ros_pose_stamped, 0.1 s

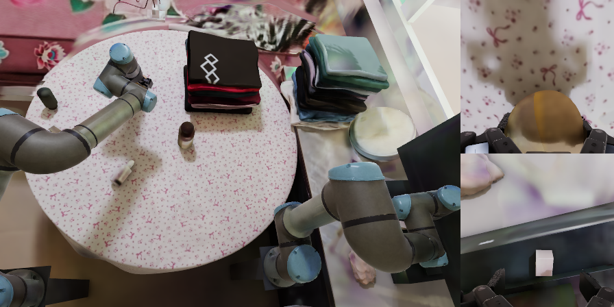R 112 -964 166, -9 -33 -94, 96 -26 0, 87. L 843 104 15, 31 -13 -94, 39 92 0, 75. Camera -8 2 1128, 39 -24 -89, -10 -97 21
right_pose: {position: {x: 0.1115, y: -0.9643, z: 0.1657}, orientation: {x: 0.783, y: 0.597, z: -0.138, w: 0.105}}
right_gripper: {position: 0.0871}
left_pose: {position: {x: 0.8429, y: 0.1040, z: 0.0148}, orientation: {x: 0.195, y: 0.966, z: -0.035, w: 0.166}}
left_gripper: {position: 0.0748}

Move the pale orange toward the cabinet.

right_pose: {position: {x: 0.1114, y: -0.9642, z: 0.1656}, orientation: {x: 0.783, y: 0.598, z: -0.138, w: 0.106}}
right_gripper: {position: 0.0873}
left_pose: {position: {x: 0.8341, y: 0.1033, z: 0.0622}, orientation: {x: 0.195, y: 0.965, z: -0.036, w: 0.170}}
left_gripper: {position: 0.0356}
